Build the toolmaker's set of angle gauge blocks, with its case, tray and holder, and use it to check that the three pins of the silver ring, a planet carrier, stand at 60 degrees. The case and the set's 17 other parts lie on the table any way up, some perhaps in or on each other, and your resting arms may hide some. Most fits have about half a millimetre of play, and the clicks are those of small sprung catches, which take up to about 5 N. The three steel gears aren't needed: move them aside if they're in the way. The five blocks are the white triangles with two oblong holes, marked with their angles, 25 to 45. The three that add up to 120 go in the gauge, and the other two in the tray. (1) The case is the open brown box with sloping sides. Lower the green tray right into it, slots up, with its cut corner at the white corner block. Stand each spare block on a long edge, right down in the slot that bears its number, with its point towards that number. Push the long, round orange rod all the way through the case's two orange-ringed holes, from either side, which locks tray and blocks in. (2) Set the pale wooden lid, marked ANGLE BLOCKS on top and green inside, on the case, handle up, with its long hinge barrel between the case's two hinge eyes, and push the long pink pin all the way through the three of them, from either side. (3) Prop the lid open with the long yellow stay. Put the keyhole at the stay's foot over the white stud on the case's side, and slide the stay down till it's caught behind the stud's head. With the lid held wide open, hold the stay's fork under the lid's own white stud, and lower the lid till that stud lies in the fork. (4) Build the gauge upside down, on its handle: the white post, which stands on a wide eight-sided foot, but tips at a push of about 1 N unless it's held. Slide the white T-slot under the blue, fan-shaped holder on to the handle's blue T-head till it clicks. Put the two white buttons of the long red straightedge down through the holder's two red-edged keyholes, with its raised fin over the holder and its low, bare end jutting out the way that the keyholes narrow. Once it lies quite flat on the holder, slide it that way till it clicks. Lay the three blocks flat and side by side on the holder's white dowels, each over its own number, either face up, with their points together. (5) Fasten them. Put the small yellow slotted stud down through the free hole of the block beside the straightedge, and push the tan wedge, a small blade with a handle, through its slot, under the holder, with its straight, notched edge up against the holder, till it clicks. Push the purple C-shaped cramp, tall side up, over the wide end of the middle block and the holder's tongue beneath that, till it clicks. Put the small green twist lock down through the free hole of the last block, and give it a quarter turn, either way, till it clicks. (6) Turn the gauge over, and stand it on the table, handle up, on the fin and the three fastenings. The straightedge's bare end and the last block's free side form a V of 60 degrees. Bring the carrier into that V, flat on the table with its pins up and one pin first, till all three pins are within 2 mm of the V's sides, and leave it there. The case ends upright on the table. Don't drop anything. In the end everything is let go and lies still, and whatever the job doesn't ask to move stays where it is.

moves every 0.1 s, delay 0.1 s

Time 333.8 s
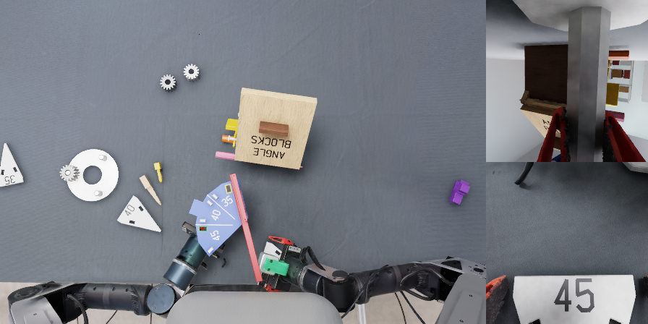C584 R513748219438576519531501595098 L486731252548531582414501550024

R499501500501500500460
R500501499500500500460
R500501499499500500460
R501501499500500499460
R501499500
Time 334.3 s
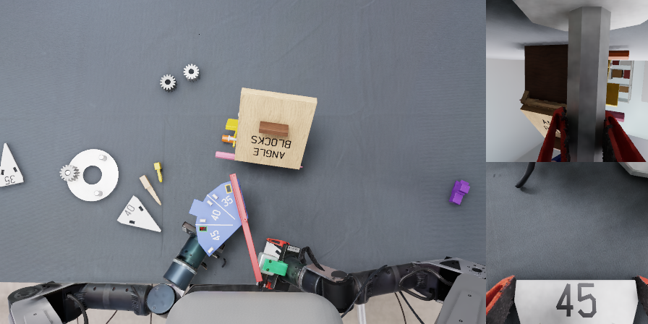C584 R513748219438576520530500595085 L486731252548531582414501550024

R499496499499500500490
R500495499
R500495500
R506494499
R511492498
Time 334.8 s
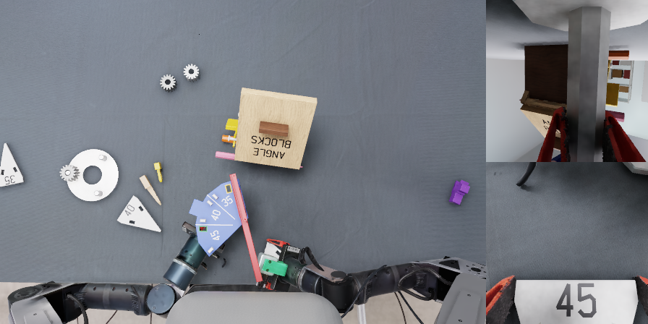C584 R513747219439577519530500595085 L486731252548531582414501550024

R514492497
R516493497
R514492497
R514493497
R510494498
